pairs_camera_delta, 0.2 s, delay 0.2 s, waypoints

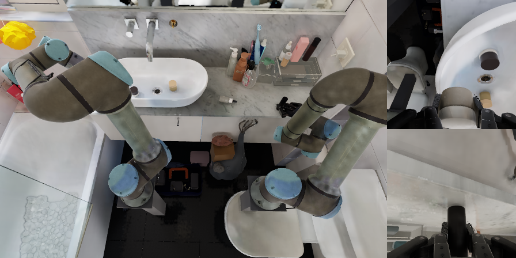R 485 -133 1160, -42 -45 79, -88 42 -22, 27. L -392 -213 1031, 67 40 63, 5 -87 50, 46. Camera 988, 0 -45 -89

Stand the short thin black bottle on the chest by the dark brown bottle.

R: position x=-1 y=-2 z=-5 rotation rx=-0.1 ry=+0.1 rz=+0.0 grip=-27 | L: position x=+75 y=-4 z=-6 rotation rx=+2.6 ry=-2.6 rz=-0.2 grip=-40
